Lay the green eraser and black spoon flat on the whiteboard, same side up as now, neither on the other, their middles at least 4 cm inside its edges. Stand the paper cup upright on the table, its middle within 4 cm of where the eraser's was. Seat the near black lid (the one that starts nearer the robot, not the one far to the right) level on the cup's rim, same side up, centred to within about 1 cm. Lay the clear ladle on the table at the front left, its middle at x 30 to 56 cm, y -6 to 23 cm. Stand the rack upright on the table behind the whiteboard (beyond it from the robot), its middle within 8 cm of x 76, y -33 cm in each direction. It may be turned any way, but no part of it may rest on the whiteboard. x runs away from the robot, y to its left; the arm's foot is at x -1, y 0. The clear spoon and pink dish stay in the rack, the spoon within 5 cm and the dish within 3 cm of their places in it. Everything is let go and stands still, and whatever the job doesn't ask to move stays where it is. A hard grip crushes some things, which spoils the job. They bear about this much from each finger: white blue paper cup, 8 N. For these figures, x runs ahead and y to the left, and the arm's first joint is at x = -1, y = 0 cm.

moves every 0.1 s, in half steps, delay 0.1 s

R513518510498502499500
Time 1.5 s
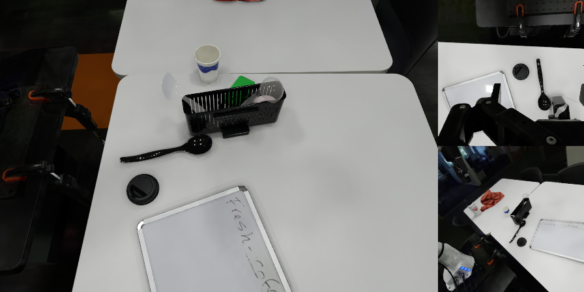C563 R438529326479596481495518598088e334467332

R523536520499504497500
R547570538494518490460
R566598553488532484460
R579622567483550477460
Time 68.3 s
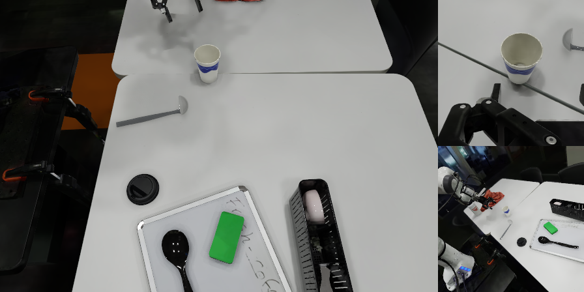C563 R477631417534566434411500454088e412515374

R537546475498506499500
R525530480
R514524487
R508522493
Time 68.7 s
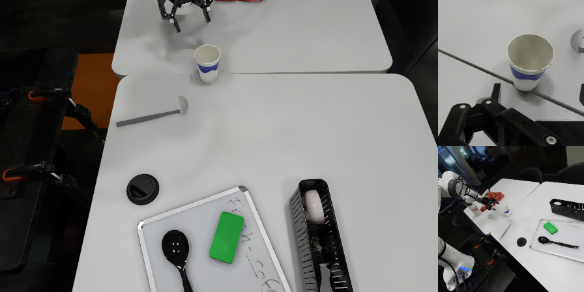C563 R482636414534563430410500456088e413522376

R506522497
R504522497
R504522497
R504522497
R504522497
R504522497
R504522497
R504518500
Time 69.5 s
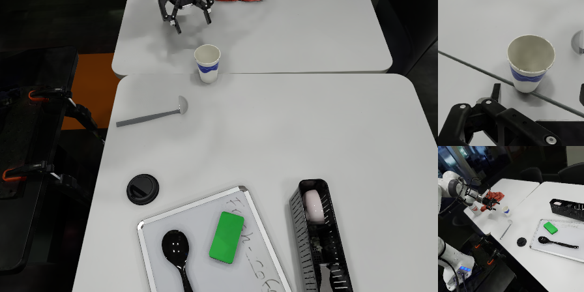C563 R482637413534563430410500456088e414523376

R503512504
R499504506
R498500508
R498498508
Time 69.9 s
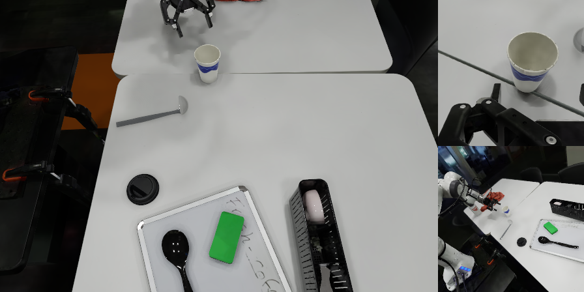C563 R483639413533564430410500457088e414524376

R496498507
R497498505
R497498505
R497498505
R497498505
R498498503
hold
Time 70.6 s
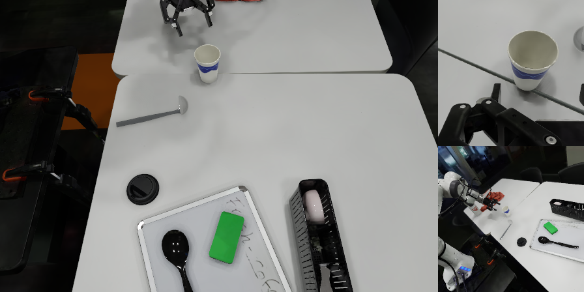C563 R483639413533564431410500457088e415524375

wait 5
R508516482
R516534463
R525554439
R531570424
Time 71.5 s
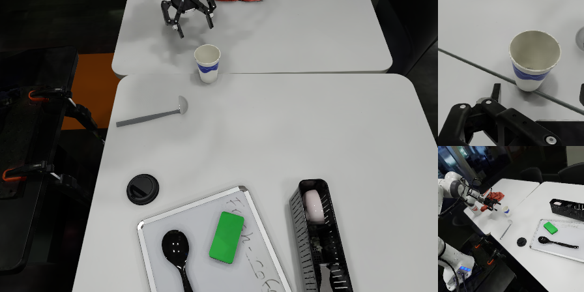C563 R484641412533565431410500457088e416525374

R528566426
R523556439
R513538457
R508524473
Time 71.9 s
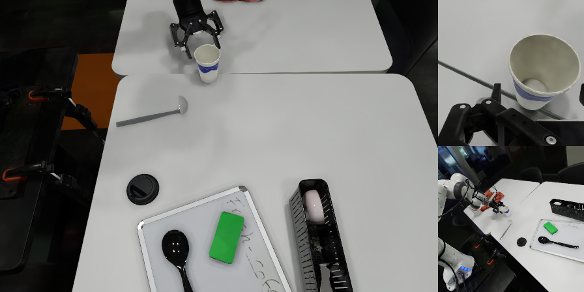C563 R489650401532565431410499457088e419529370

R504514481
R502510485
R500506488
R499506490
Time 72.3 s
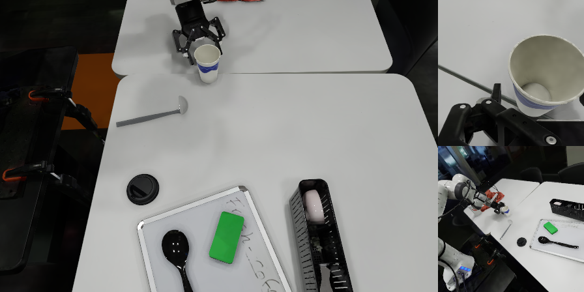C563 R490653399532565431410499456088e420530369

R499504490
R499504490
R499504490
R498504492
R498502492
R499502493
R498500495
R498500495
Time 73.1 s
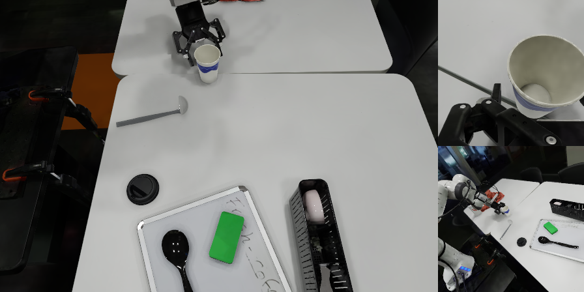C563 R490653398532565431410499456088e420530369

R498500495
R498500495
R498500495
R497500496
hold
R500496500
R500494500
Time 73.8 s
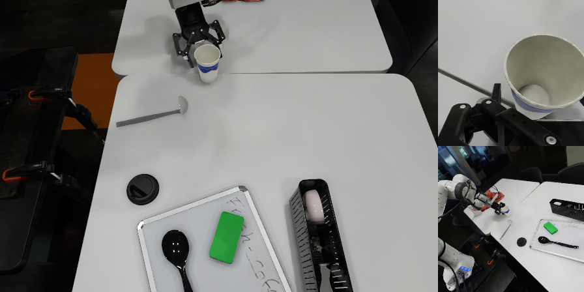C563 R490654398533565431410500457088e420530369

R502494501
R502494501
R501494503498500499482
R501494503498500499482
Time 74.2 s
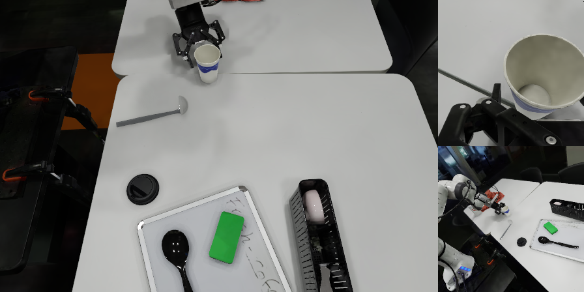C563 R490654397533565431410500457086e420530369

R501494503498500499485
R502494501498500499495
R502494501
R502494501
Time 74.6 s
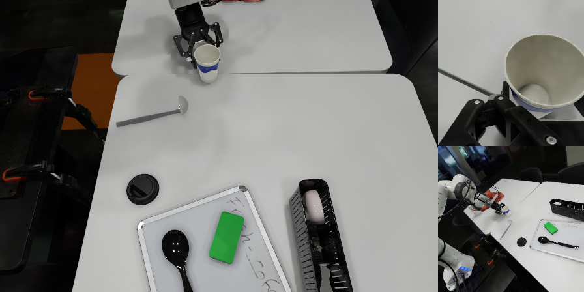C563 R490654398533565431410500457070e420530369

R502492501
R502492501
R502494501
R500494500
R500494500
R500474500
R500454500
R504436497
R501424494
R514426476
R527432460498502508500
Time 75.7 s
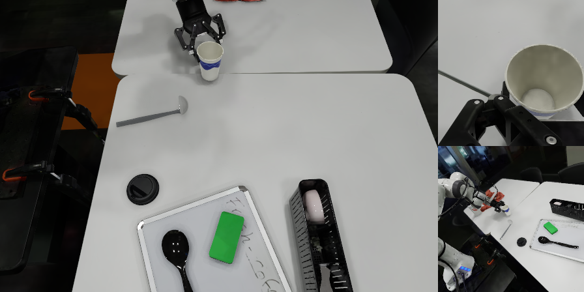C563 R493647399536564432410503456070e419526369

R551452437497502510500
R571468423499502511500
R579496421500502509500
R584518428500500509500
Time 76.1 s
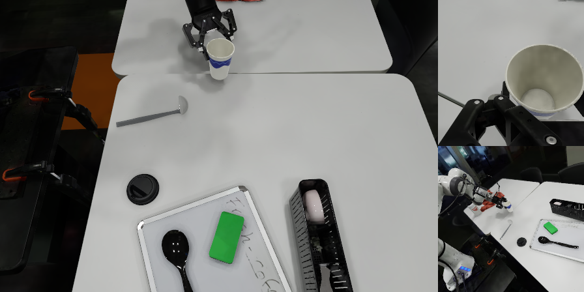C563 R501639390535563431410503457070e420522364

R573538447501498507500
R560556467501498507500
R537564487501498507500
R523566499499498506500
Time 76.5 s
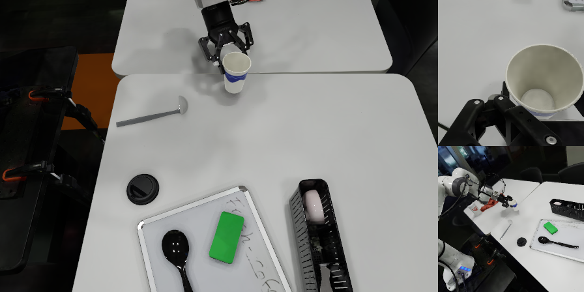C563 R511642381534564431409502458070e422525361

R515556506
R514546508
R514534508
R514526508
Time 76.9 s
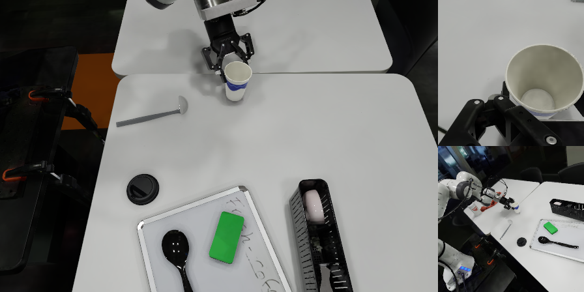C563 R511649380533564430409501458070e424530361

R515518506
R513514505
R513512505
R511510504
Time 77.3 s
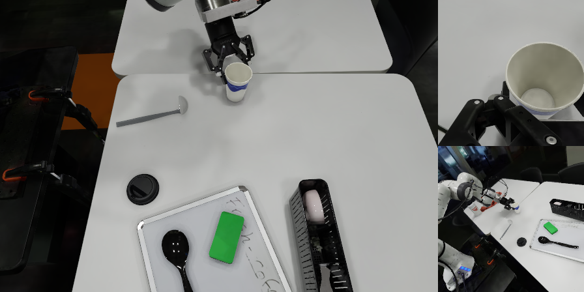C563 R512651380533564430409501458070e424532362

R511510504
R510510506
R510510506
R509512505
R510512503
R510512503
R510512503
R510510503
R510510503
R510510503
R507508504
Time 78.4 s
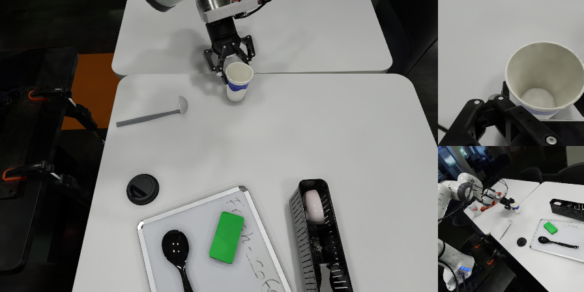C563 R512651381533564430409501457070e424533362

R507508504
R505506503
R505506503
R505506503
R505506503
R505506503
R505506503
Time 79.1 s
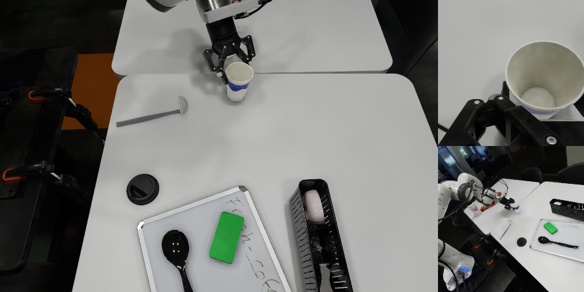C563 R513651381533564431410501457070e424533362

R506506501
R503504502
hold
hold
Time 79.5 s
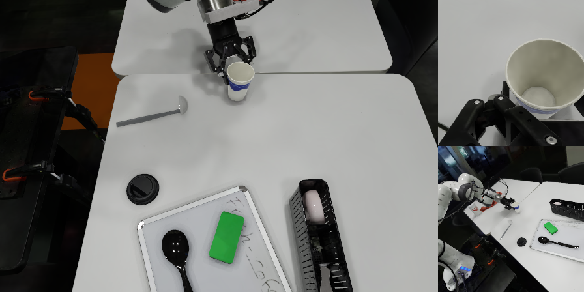C563 R513652381533564431410500457070e424534362

hold
hold
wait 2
R498500499502500501518
R498500499502500501518
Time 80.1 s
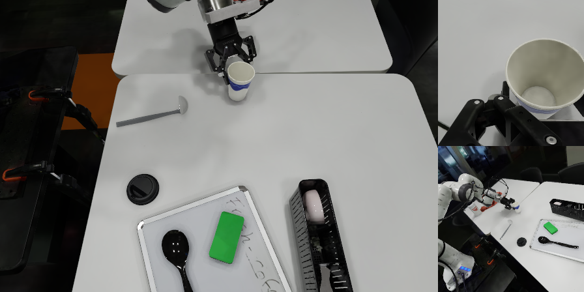C563 R514652381533564431410500457071e424534362

R498500499502500501515
R498500499502500501506
hold
hold
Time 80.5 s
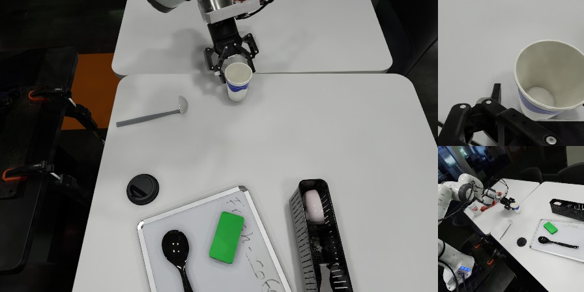C563 R514652381533564431410500457088e424534362

hold
hold
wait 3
R487482518
R479466537
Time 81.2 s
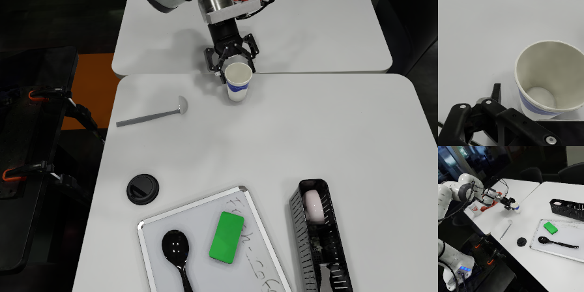C563 R514652381533565431410500457088e424534362

R465438563
R451412578497502498500
R424406570505516491500
R402408555513528485500
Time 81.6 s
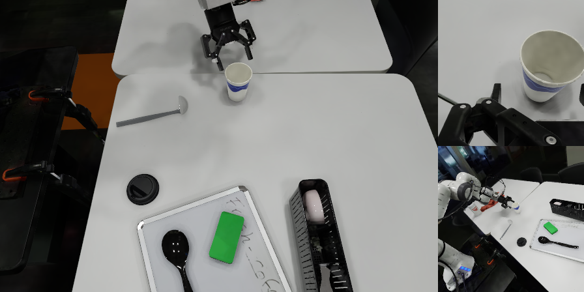C563 R511646391533567433410501456088e423531363

R382426518527546472500
R365440486537560463500
R361456440543576460500
R364468407549584458500
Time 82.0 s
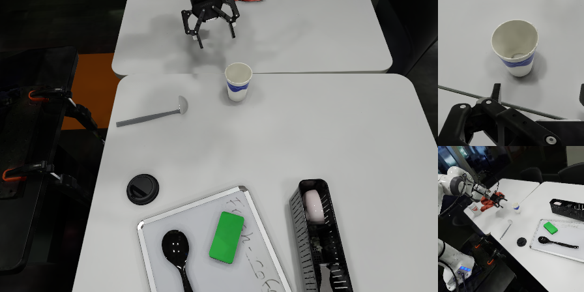C563 R496637399528573438404518478088e419518362

R373476371548594460500
R379482347544600463500e439364397
R386486331539604467500e430374401
R392486325538608469500
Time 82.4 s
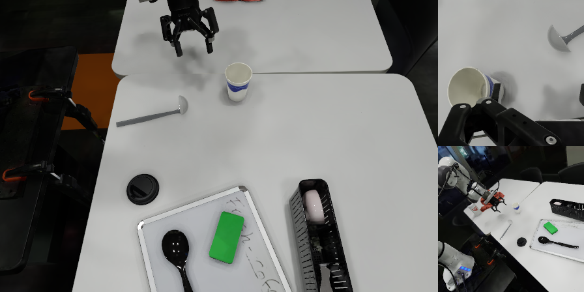C563 R481636384516584448410534528088e415502348

R400488320535610471500
R404488315534610473500
R410490314534612476500
R411494315533612477500
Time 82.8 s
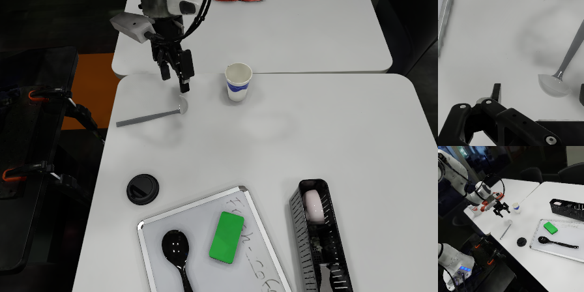C563 R470636359502592461444533576088e407489332

R415498317533612477500
R416504319534612480500
R420514331533608482500
R425522339531604481500
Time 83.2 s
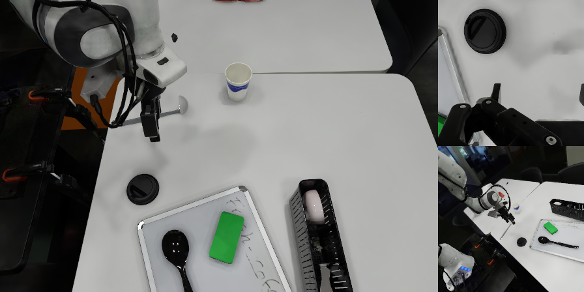C563 R461638331496598482496518598088e397482318

R437534371527588485500
R445544398522574489500
R462552442515552494500
R476558473510536499500e537534479
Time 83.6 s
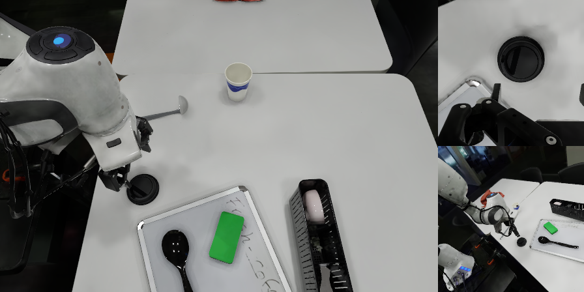C563 R452643309500600497537503593088e393482307

R489554496504522500500
R495548504501514503500
R500536504498510503500
R503528499498508503500
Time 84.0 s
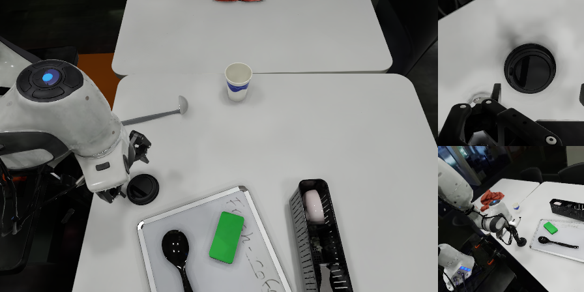C563 R450649307501600501545499589088e396486304

R503520495498508503500
R502516492499508502500
R499512493499508502500
R499510493498508503500
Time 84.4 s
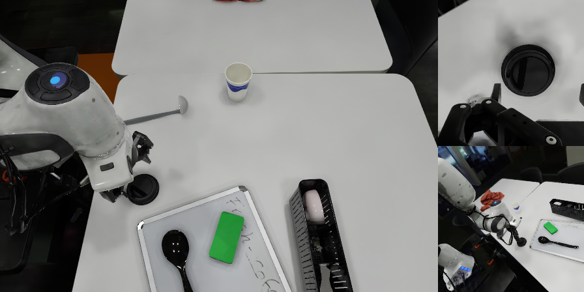C563 R450651308501600501546499589088e398488304

R498510492498508503500
R498510492498508503500
R497510494498508503500
R497510494498508503500
R497510494498508503500
R497510494498508503500
R497510494498508503500
R498508495498506503500
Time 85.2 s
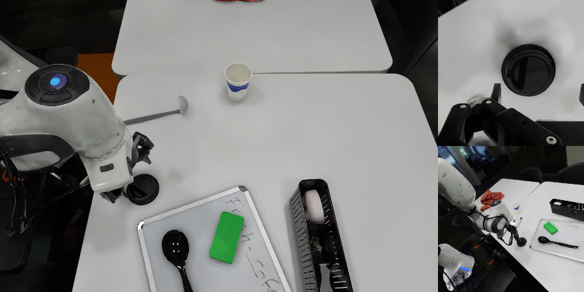C563 R450651307501600501547499588088e399488304

R499506497
hold
hold
hold
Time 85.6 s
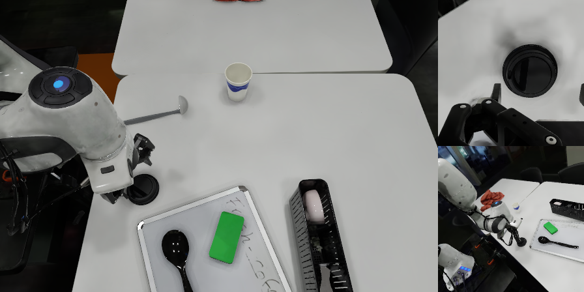C563 R450652307500600501548499588088e400489304

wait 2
R497526496
R499552497
R500568500
R504576505
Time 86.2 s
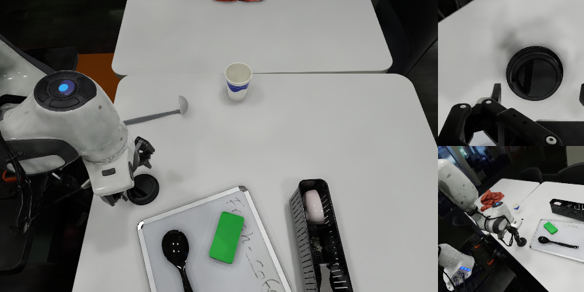C563 R449655306499600500549501587088e402491305

R507566504
R508554502
R509538500501498494500
R508526502501498494500
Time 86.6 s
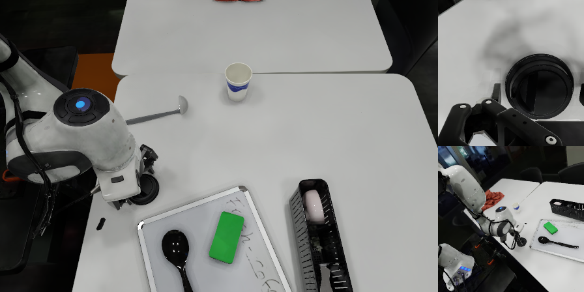C563 R449664306498600500550502587088e409498306

R507514504
R506506506
R507502504
R505500503
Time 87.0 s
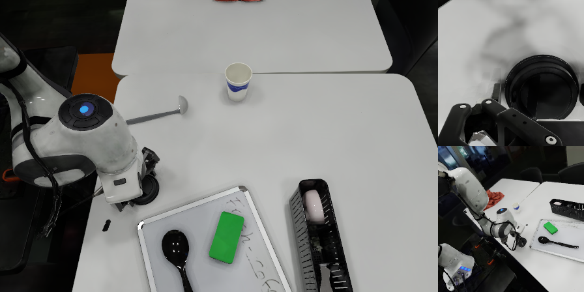C563 R450667306498600499550502587088e412500307

R503500502
R503500504
R503500504
R502500505
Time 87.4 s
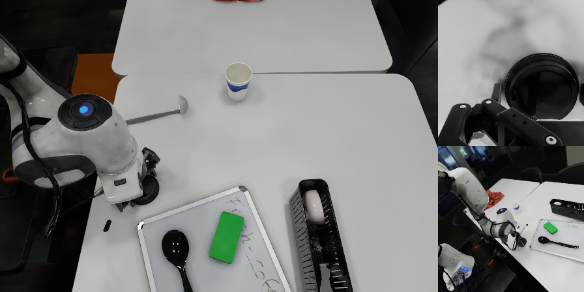C563 R450667306499600499549501587088e412500307

hold
hold
hold
hold
hold
